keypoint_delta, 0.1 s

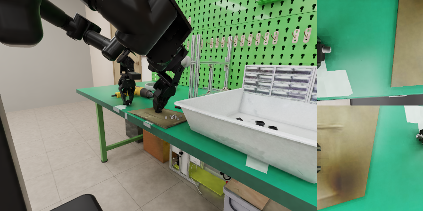R -2 222 758, -28 89 34, 78 1 63, 20. L -177 232 904, -1 100 0, -84 -1 -55, 26. Camera 255, 0 27 96, 100 0 0

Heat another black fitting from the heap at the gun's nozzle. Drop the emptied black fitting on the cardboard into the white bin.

R507458496520502513489501488 L508469504530501519487499491
